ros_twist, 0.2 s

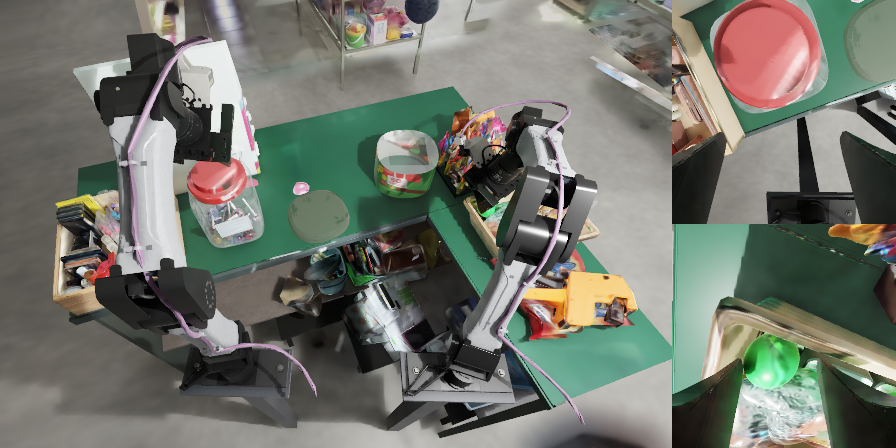R 388 -344 96, 22 16 -96, 64 -77 2, 55. L 311 279 322, 58 3 -82, -2 -100 -4, 86. Camera -169 15 834, 55 2 -84, 2 -100 -1

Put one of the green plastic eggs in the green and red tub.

right_twist: {linear: {x: 0.002, y: 0.000, z: 0.000}, angular: {x: 0.00, y: 0.00, z: 0.00}}
right_gripper: {position: 0.054}
left_twist: {linear: {x: 0.000, y: 0.000, z: 0.000}, angular: {x: 0.00, y: 0.00, z: 0.00}}
left_gripper: {position: 0.087}
